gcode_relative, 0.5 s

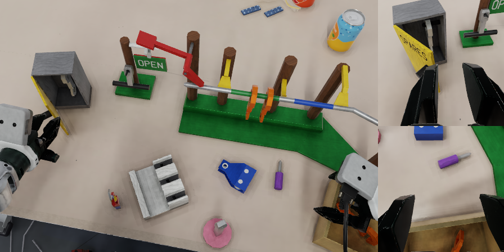R 290 -262 86, 22 61 -76, 94 -34 1, 66. L 298 252 137, 92 2 -39, 0 -100 -3, 24. Camera 75 -59 662, 45 10 -89, 22 -97 0

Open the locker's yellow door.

T1 G91 G1 X0.0 Y0.0 Z0.0 A0.0 B0.0 C0.0 S67.3
T2 G91 G1 X43.6 Y-13.8 Z-14.0 A-1.9 B2.8 C11.9 S23.5
